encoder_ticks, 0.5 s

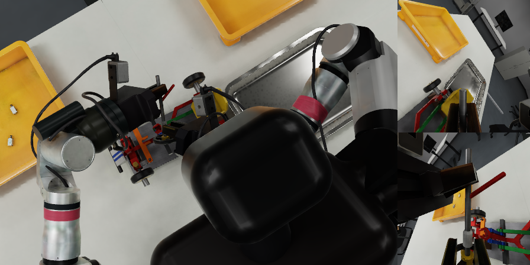R joints -67 -48 95 -137 32 79 53, 290 6 237, 76 51 -41, 9 -70 -71, 20. L joints -41 34 -17 -102 86 61 93, 371 -11 262, 13 -90 -41, -59 -40 70, 8. Camera 89 63 1285, 15 -9 -98, -53 -85 0
1288,1501,3132,489,2407,2943,2647,20,1579,2437,1853,883,3023,2741,3104,8

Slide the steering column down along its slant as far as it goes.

1293,1496,3138,476,2413,2953,2643,19,1579,2437,1853,883,3023,2741,3104,0
